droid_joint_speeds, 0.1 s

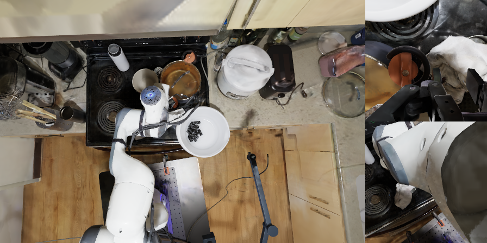R joints 0 -9 -21 -135 -7 128 -41, 449 -180 237, 0 -3 -100, -39 92 -3, 34. Camera 261 -240 1250, 12 -2 -99, -19 -98 0

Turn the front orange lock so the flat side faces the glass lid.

[-0.04, 0.28, -0.04, 0.17, 0.19, 0.11, -0.21, 0.61]
